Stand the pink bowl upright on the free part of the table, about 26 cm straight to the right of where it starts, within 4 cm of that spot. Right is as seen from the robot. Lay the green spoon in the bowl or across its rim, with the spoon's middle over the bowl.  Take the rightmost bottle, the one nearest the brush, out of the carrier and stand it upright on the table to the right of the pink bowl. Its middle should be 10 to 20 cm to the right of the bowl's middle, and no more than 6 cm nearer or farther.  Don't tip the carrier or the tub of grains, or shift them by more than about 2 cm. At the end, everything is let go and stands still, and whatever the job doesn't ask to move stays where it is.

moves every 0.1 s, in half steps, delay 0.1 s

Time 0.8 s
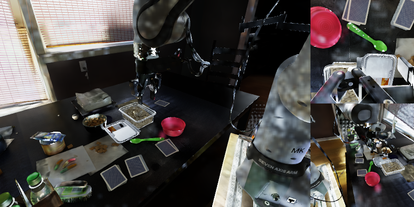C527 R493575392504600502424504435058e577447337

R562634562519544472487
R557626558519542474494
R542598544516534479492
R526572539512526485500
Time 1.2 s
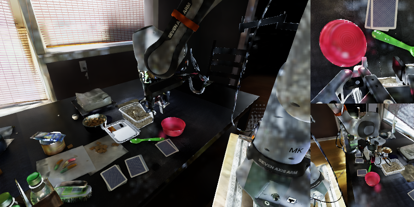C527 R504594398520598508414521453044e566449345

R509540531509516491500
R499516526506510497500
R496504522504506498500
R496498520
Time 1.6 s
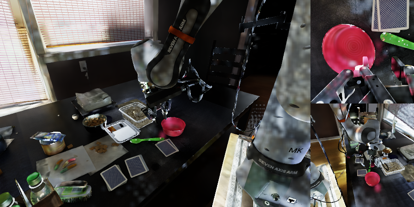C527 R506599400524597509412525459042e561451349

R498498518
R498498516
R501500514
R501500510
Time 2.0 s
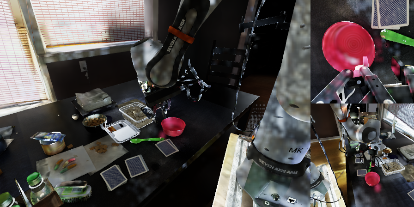C527 R505599402523597510412525460042e561452350

R502502504
hold
hold
hold
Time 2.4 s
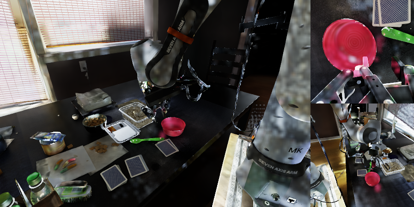C527 R505599402524597510412526461042e560452350

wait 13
R504520500
R510542503
R516570504
R520592506
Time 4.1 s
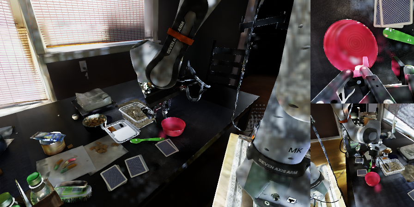C527 R506601402525596511412527460042e558453352

R520592506
R517580508
R510556505
R503536506
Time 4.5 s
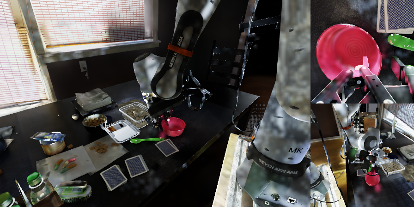C527 R509612403526596510413528460042e553456356

R497522508
R495516508
R495514508
R497514508
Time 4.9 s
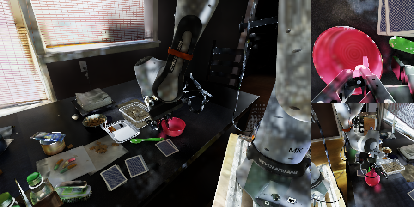C527 R510613403526596510413528460042e552457358

R497514508502500504460
R497512508502500504460
R498512504500500504461
R498508502500500502472
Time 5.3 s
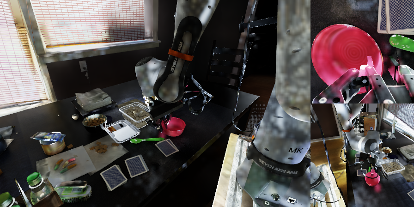C527 R509615404524596510412526460019e551458358

R498504500500500502481
R498500498500500500491
R498498498500500500495
R500498498500500500495
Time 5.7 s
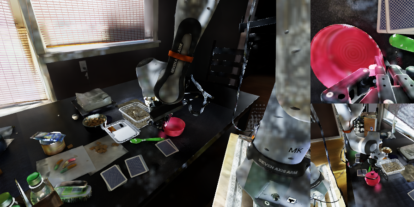C527 R509615404524597510412526460005e551458359

R500498500500500500495
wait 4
R502484500
R502470500
R506450505
R511432509
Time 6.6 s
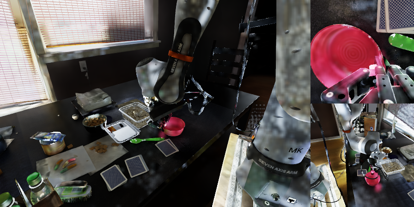C527 R508613404523597511412526461005e552457357

R517432510
R521438508
R522456502
R522472496
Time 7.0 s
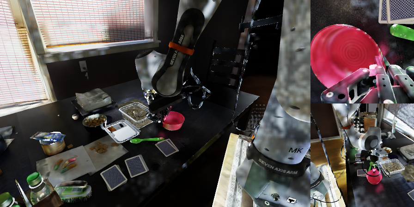C527 R508607407523597512411526461005e555455355

R523482492
R521488490
R521488492
R517488494
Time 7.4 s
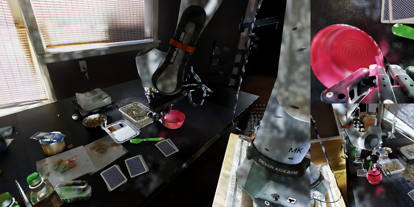C527 R510606407524597511412526461005e557454354

R511488495
R505492494
R499496494
R496500496
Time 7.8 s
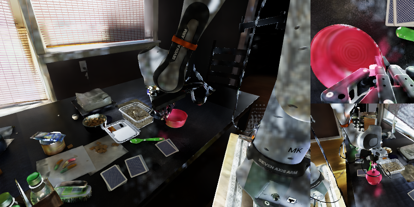C527 R511604406524597510412526460005e559453353

R496502500
R498504502
R498504504
R498504502
R498504502
R498504502
R498504502
R498504502
R498504502
R498504502
R498504502
R498504502
R498502502
R496502504
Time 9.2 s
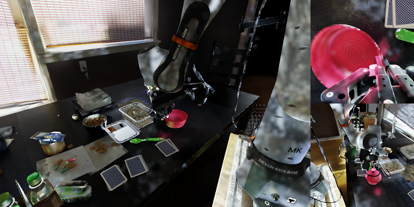C527 R511605406524597510412526460004e559453353

R496500504
R496500504
hold
R510500521
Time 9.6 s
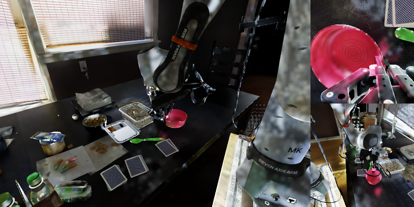C527 R511605406524597510412526460004e559453354

R524498541
R548498579
R567496613
R582496641
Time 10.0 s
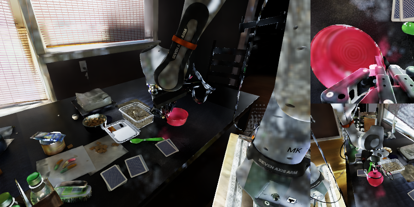C527 R517604416524597509411526462004e560454357

R587496655
R587498659
R585500659
R581508655
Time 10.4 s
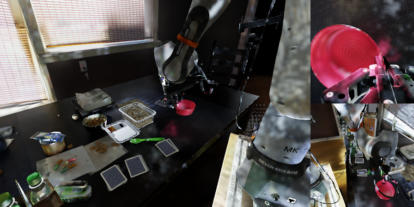C527 R530602437525596510411526462004e562456363

R577514654
R558540624
R542566599
R518572558
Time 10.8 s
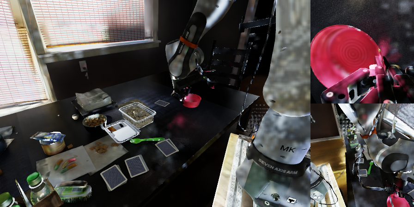C527 R542605456524597509411526462004e561461372

R503570532
R494548518
R495526514
R495510512
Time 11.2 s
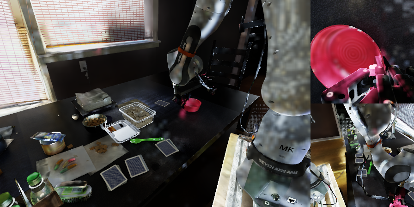C527 R543615459525596509412526461004e558466379

R497502512
R497500510
R497500508
R497500508
R497500508
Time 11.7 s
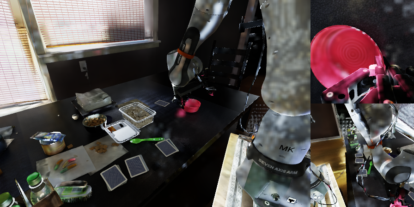C527 R542615459524597509412526461004e557467379

R499500506
R502500504
hold
hold
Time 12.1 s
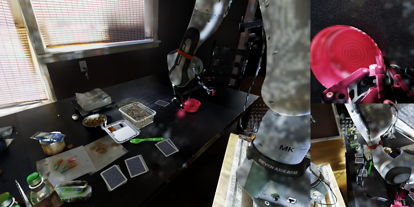C527 R542615460524597510412526460005e557467380

hold
hold
hold
hold
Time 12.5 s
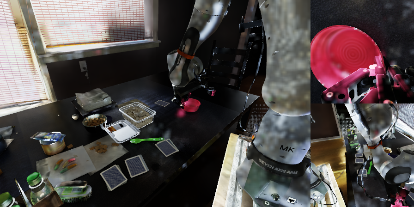C527 R542615460524597510412526460005e557467379

R500500498500500500532
R500500498500500500532
R500500498500500500530
R500498498500500500520
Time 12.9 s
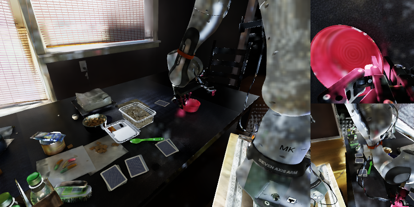C527 R542615460524597510412526460030e557467379

R500498498500500500511
hold
hold
hold
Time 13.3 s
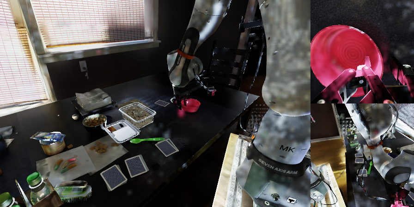C527 R542615460524597510412526460036e557467378

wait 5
R494474495
R489450493
R474414479
R464384462
R448390433494482501500
R441408410490464503500
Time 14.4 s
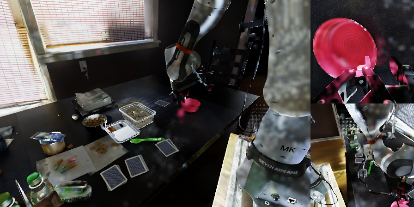C527 R536604459523597512413526458036e559462373

R433444383485448505500
R433472369483440504500
R429488360483436504504
R425494362485432507500
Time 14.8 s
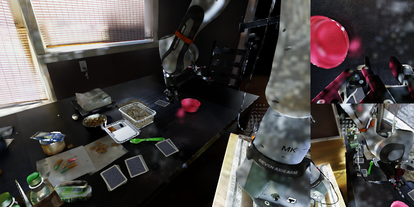C527 R524599443518598511428521433037e562456364

R423494368485432509505
R425492370485432509500
R424492374487432509500
R424490376487432509500
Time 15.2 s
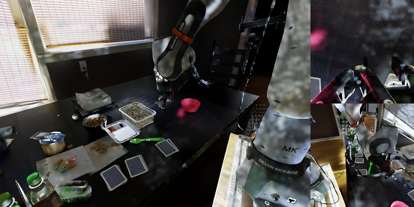C527 R511600424511599508455512411042e562453358

R422492376489432509500
R422494376489432509500
R425502382489434509500
R427508386489434509500
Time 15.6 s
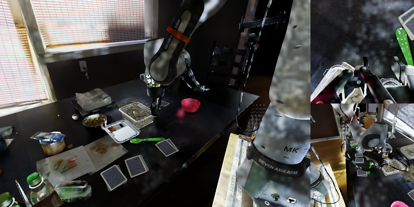C527 R498600405505600504488504401042e561452353

R443512410491446507500
R456514433493458505500
R474512463496474504500
R485510484498486502500
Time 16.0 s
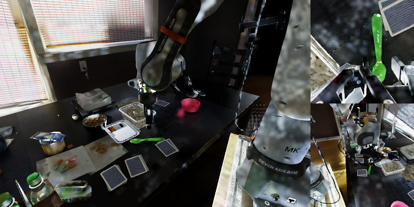C527 R490602392502600501513500401042e559452351

R492508495498494502500
R494504499
R494504499
R494502499
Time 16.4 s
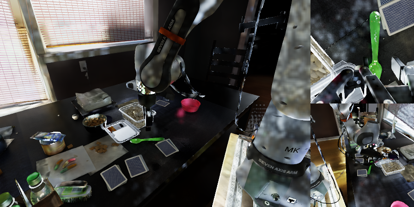C527 R490602392501600500515500401042e559453352

R494502499
R496502502
R498502504
R498500504
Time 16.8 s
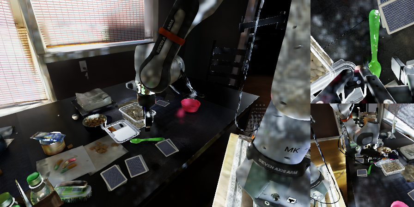C527 R490603391501600500515500401042e559453352

R498500504
hold
hold
hold
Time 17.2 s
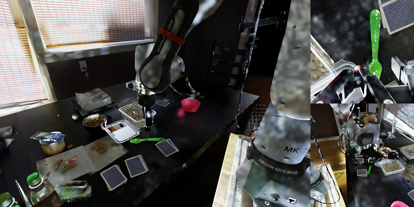C527 R489603392501600500515500401042e558453352

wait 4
R502516500
R502534500
R500556500500496500500
R500574502
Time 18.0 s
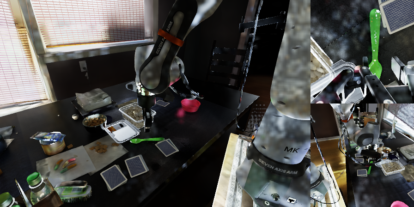C527 R489607391500600499516499401042e556455355

R500580504502494498494
R499578506502494498494
R497564508502496498495
R495550506
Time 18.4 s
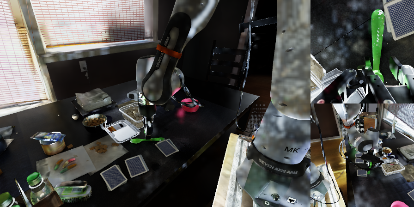C527 R490617391501600498519498402036e550459361

R495532506
R495518506
R495510506
R497504506
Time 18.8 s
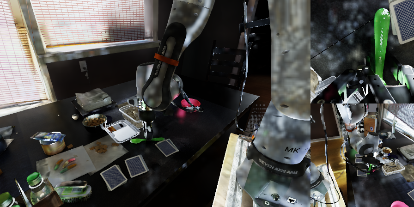C527 R489621391501600497520497402036e548462363

R500502504
R500502504
R500502504506502501465
R500502502504502500464
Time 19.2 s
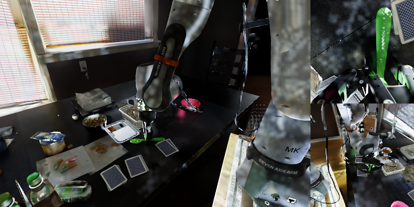C527 R489621392501600499519499402027e547462363

R502502500502502500468
R502500498502500500478
R504502498500500500486
R504502498500500500486
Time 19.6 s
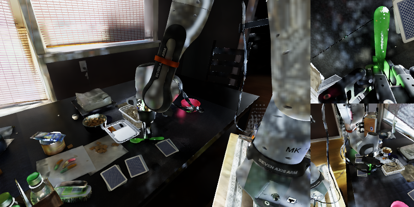C527 R489621392500600500519500402014e547462363

R504502496500500500486
R504502496
R504502496
R504502496
R504502496
R506484497
R506466497
R508436499
R510406499
R520388504
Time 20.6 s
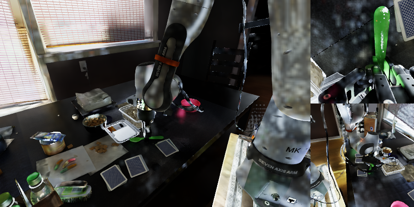C527 R488618393500600500518500402014e549460361

R527380507
R533396507
R534416503
R529444495
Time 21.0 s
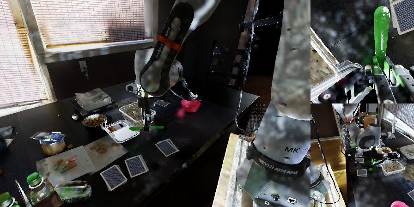C527 R489604396500600501517501402014e556455355

R523466490
R519480488
R515484487
R515484489
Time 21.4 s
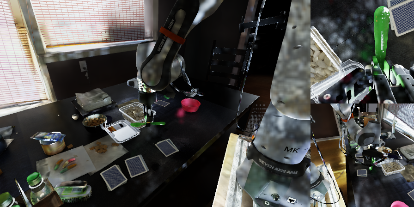C527 R490602396500600502518502402014e560453352

R513484489
R511484493
R509488495
R506492497
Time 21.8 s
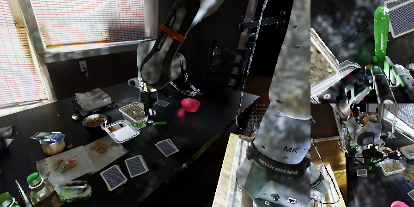C527 R492600395500600500519500402014e561452351

R502498498
hold
hold
hold
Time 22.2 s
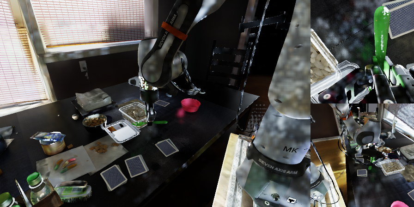C527 R492599394501600500519500402014e562451350

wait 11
R496500502
R496500504
R496500502
R514494519
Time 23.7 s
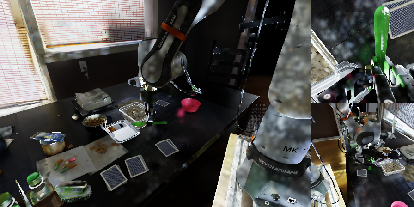C527 R492600394501600500519499402014e562452351

R530490537
R563482575
R590474603
R612472626
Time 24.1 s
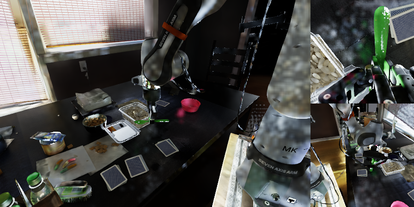C527 R498599403500600500518500402014e563452353

R623470633
R625476633
R622480631
R620486629
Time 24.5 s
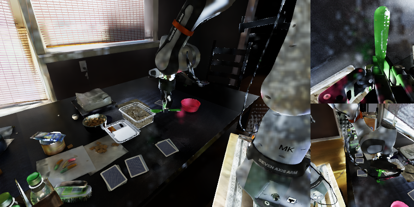C527 R516597424500600501518501402014e568452357

R616492630
R613500632
R611504636
R609512635
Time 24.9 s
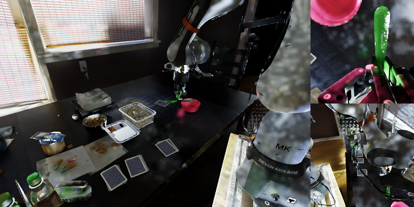C527 R535595445500600501518501402014e571454363

R607516637
R585542613
R564566589
R531574551
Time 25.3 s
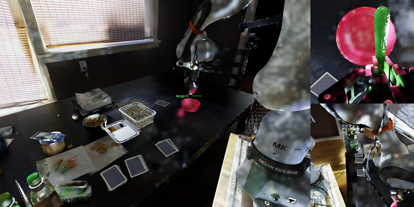C527 R551599463500600501518501402014e572459373

R507570527
R494548518
R493528511
R493510511
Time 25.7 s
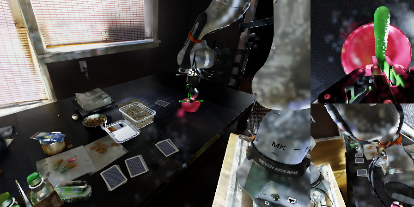C527 R553608465501600498518498402014e571464381

R491502509
R491500507
R493500505
R494500503
